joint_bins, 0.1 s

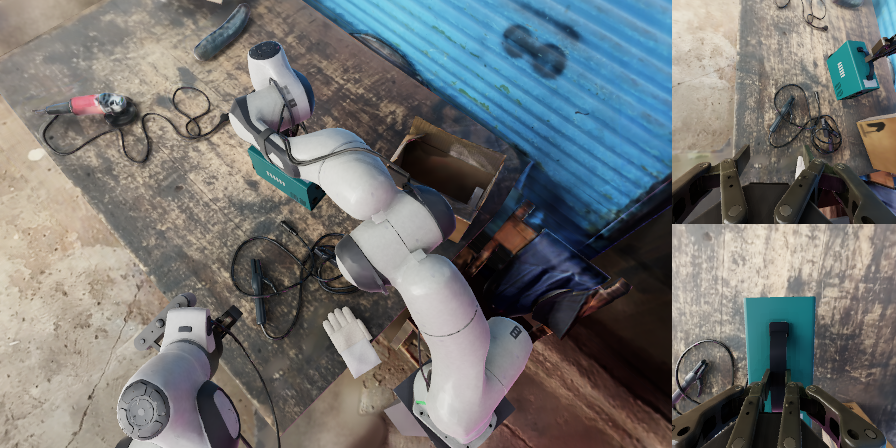R joints 9 41 -18 -67 10 106 -23, 744 -311 248, 0 -3 -100, 27 -96 3, 23. L joints -14 -44 -12 -159 -25 142 -17, 386 78 350, 39 -31 -87, 7 -93 36, 74. Camera 86 7 1222, 35 -27 -90, -60 -80 0

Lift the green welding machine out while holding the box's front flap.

128 132 129 130 128 130 129 0 131 122 131 126 134 123 132 214
